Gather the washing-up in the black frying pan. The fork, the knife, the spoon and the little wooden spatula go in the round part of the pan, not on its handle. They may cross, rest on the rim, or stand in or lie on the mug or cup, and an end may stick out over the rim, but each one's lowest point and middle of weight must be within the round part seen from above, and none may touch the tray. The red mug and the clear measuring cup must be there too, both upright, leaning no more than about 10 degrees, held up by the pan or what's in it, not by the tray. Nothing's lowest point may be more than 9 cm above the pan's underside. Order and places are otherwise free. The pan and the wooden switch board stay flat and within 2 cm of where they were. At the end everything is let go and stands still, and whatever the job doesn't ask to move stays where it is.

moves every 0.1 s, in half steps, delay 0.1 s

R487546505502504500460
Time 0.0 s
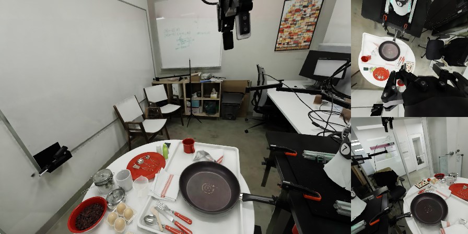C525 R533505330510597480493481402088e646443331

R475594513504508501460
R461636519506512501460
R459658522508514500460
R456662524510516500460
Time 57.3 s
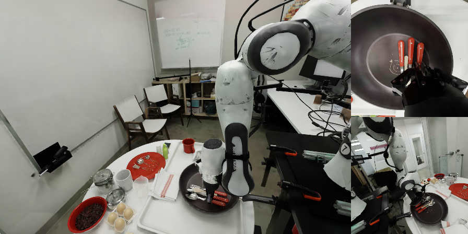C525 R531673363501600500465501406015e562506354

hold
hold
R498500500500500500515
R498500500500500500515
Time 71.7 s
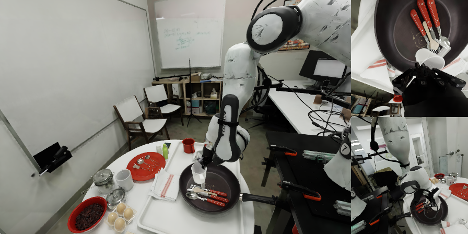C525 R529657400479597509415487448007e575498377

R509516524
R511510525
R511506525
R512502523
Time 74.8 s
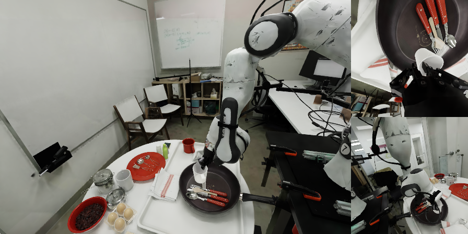C525 R531659403479597511416488447034e576501379

R498500498500500500506
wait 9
R509456498
R518414493
R511386517499494494500
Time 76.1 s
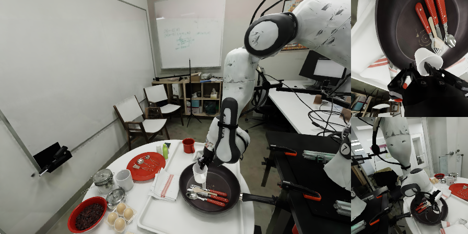C525 R530658404478597512416487447040e576498378

R507370536500486488500
R490396569500478480500
R475426593501472476500
R460458606501468474500
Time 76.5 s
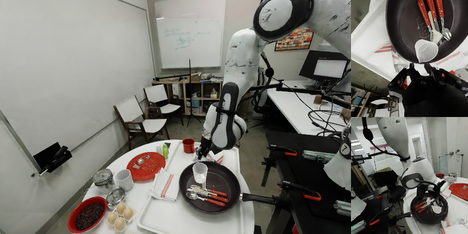C525 R528645411481598512419492442040e579489376

R449484616503466474500
R444500623503466474500
R441510629504466472500
R440524633506466473500
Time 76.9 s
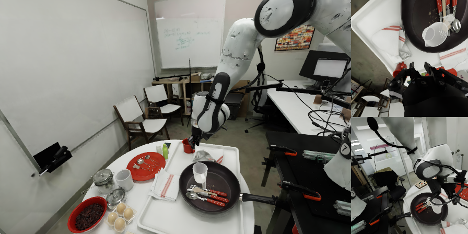C525 R518639430492599511430502428040e579489376

R439534636506468473500
R448550624505468475500
R454564613505470475500
R469566590506476481500
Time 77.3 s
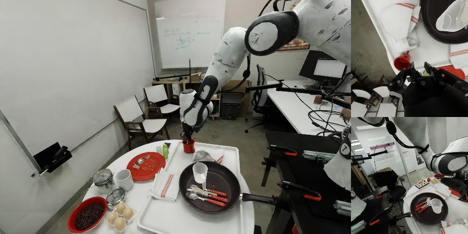C525 R509642445501599512443511418040e576501379

R481562574506482483500
R495544554504488489500
R502524539502494490500
R508508530502496492500
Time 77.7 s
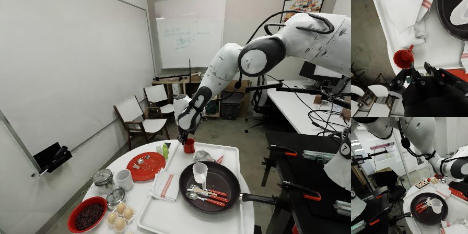C525 R506650451504599514450515415040e574513381

R513500527501498494500
R516496524501500494500
R518498520501500494500
R521498519501500494500
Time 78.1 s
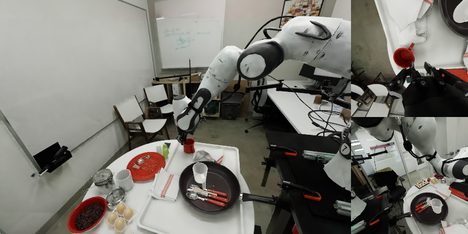C525 R505650452504599515451515414040e573515381

R521500519500500492500
R521500519500500492500
R521500519501500494500
R519500518501500494500
R521500519501500494500
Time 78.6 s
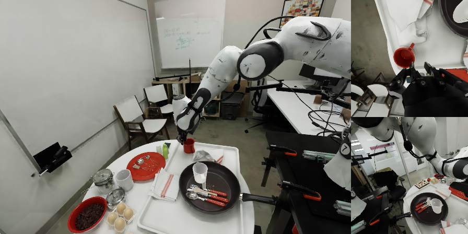C525 R505650452504599515451515414040e573515381

R521500519501500494500
R521500519501500494500
R519500518501500494500
R519500518501500494500
R517500516
R514500513
R512500511
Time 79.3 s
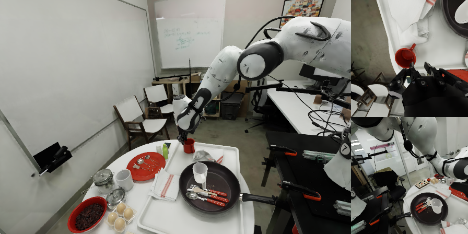C525 R506650453505599515451516414040e574515382

R512500509
R512500509
R512500509
R512500509
R512500509
R509500508
R505498507
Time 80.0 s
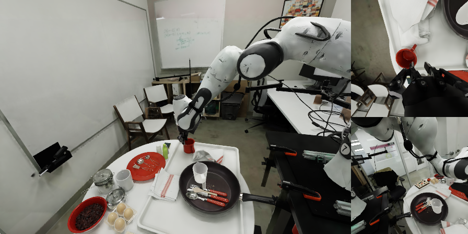C525 R507650454506599515452516414040e574515382

hold
hold
hold
hold
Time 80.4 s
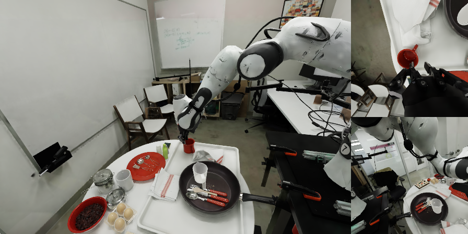C525 R507649455507599515452517414040e574516382

R502520500
R504538503
R504536503
R503540507498502500500
R500538508
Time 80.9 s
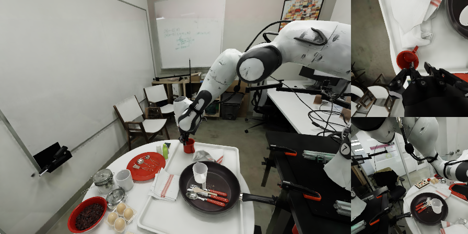C525 R509654455508599515452517414040e574519383

R498536508
R497526505
R495524503
R495520503
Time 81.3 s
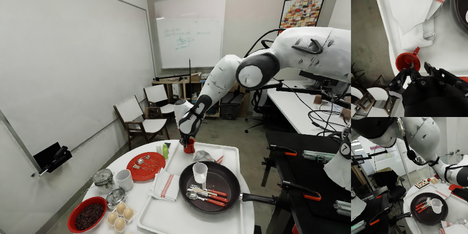C525 R510658456509599515451517414040e575523383

R495518503
R497518504
R498520502
R498520502
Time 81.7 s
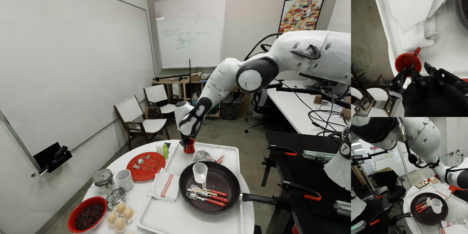C525 R510661457508599515451517414040e575527384

R496514501
R496508499
R494504499
R494500499
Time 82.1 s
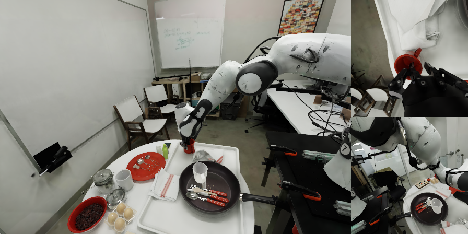C525 R510663457508599515451517414040e575528384

R494500499
R495500497
R496500497
R496502497
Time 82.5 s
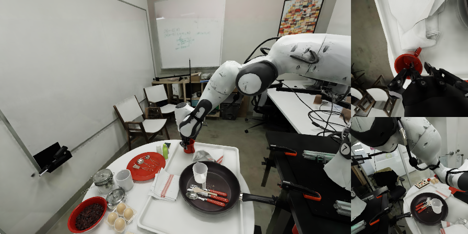C525 R510663457508599515451517414040e575529384

R496502497
R496502497
R497500495
R497500495
R496500497
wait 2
R498500498498500500460
R498500498498500500460
R498500498498500500463
R498500500500500500472
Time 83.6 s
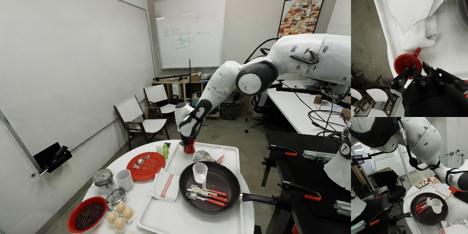C525 R510663457509599514451517414019e575529384

R498500500500500500481
R498502498500500500490
R498502498500500500491
R498502498500500500491
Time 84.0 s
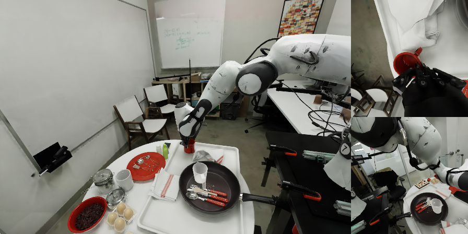C525 R509663457509599514451517414008e575528384

R498502498500500500491
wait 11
R500456498
R500412498
R503368496
R510334492
R521362486
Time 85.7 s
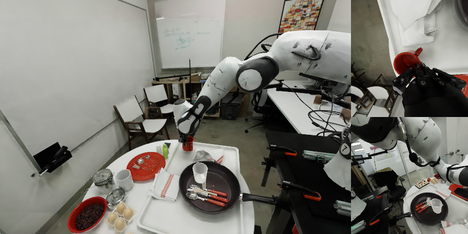C525 R506653459507599516451517415008e575522383

R543370458
R561378431497500495492
R574406409497498495492
R580424398
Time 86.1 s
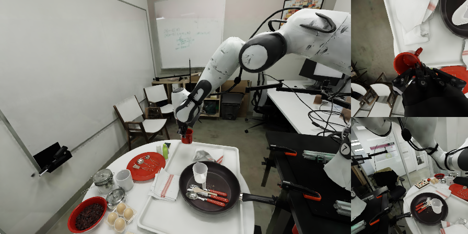C525 R507638454507599514451516414008e575506381

R587444396
R591458398
R590464402
R589466404
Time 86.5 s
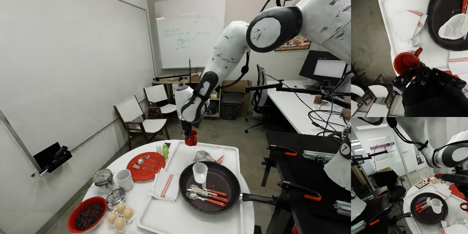C525 R515635439508599513452515414008e576493375

R572464431
R569462433
R570462431
R574464421
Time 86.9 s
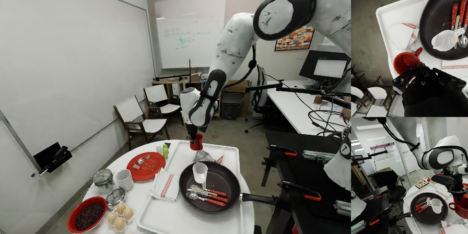C525 R521635428509599513452515414008e577486370

R564466440
R564466436
R565464432
R571466423
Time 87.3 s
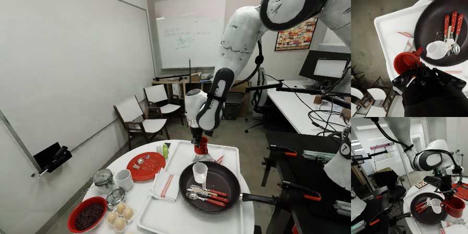C525 R526635419509599513452516414008e577482366

R560466439
R559466435
R559466431
R565468422
